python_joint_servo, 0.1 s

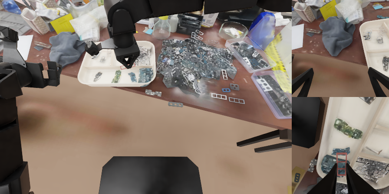R joints -93 0 109 -73 -86 34 69, 537 89 80, 1 0 -100, 95 30 1, 15. L joints 0 -25 16 126 21 -3 -73, 499 349 109, 83 10 -55, 1 -99 -16, 99. Torso joints 120. Base. Camera 219 26 408, 50 0 -87, 0 -100 0
right.servo_j([-1.615, -0.009, 1.901, -1.279, -1.493, 0.586, 1.206])
right.gripper.move(0.015)
left.servo_j([-0.001, -0.430, 0.276, 2.207, 0.375, -0.046, -1.269])
left.gripper.move(0.099)
torso.move(0.120)
base.move(0.000, 0.000, 0.000)

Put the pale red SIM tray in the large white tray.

right.servo_j([-1.579, -0.026, 1.914, -1.225, -1.484, 0.585, 1.190])
right.gripper.move(0.012)
